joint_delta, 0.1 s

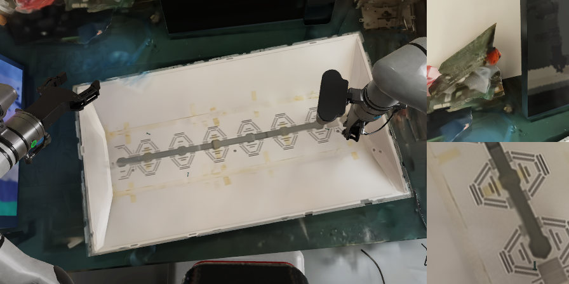R joints 52 87 -121 -60 -116 -85 130, 379 -256 55, -1 -3 -100, 98 -22 0, 12. L joints -12 -115 43 113 129 91 -152, 426 312 233, 77 -25 -58, -28 -96 4, 66. Camera 152 14 867, 24 5 -97, 0 -100 -5

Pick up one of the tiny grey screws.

R508508498505496502506501
